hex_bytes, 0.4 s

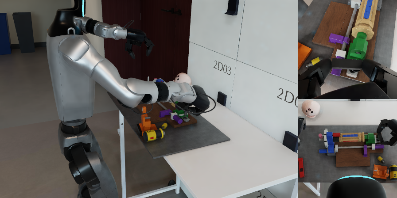R 133 432 924, -43 72 55, 78 -2 63, 46, tips -17 57 129, -18 113 126, -50 44 59. L -32 315 1205, 16 99 2, 98 -17 12, 50, tips 13 53 125, 14 112 132, 46 41 54. Camera 514, 0 40 92, 100 -1 0

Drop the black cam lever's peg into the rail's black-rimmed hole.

8018038077FD808800FFF80080080080080080080080080080080080080080080069B800800800800800800800800800
